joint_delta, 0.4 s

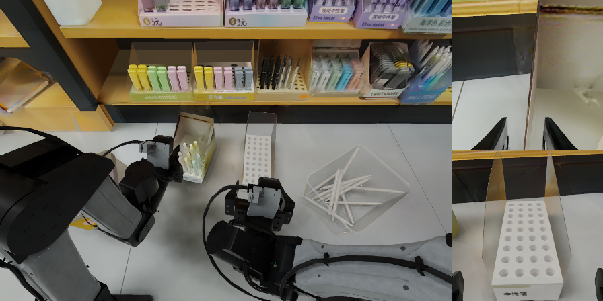R joints 70 92 33 8 70 50, 246 -58 92, 96 -12 -27, -12 -99 1, 98. L joints -20 110 17 80 -10 -2, 379 170 63, 96 -16 -21, -16 -99 0, 27. Camera 25 20 581, 56 0 -83, 0 -100 0

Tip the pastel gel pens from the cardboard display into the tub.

R500500500500499500501 L501495502489501498473
